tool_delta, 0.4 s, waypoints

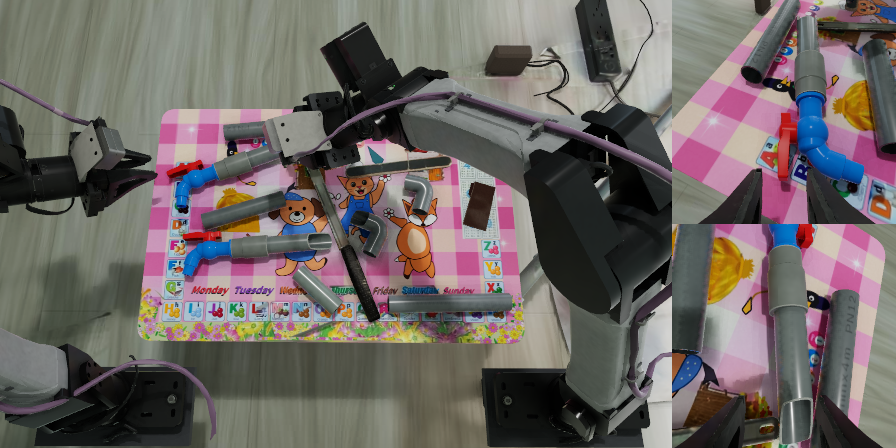R -58 649 303, -68 73 5, -29 -33 90, 37. L -281 650 268, 78 52 34, 41 -1 -91, 23. Camera 715, 0 96 27, 100 0 0

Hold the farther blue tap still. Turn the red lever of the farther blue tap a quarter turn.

R510503514504504494499 L504501505495507501499
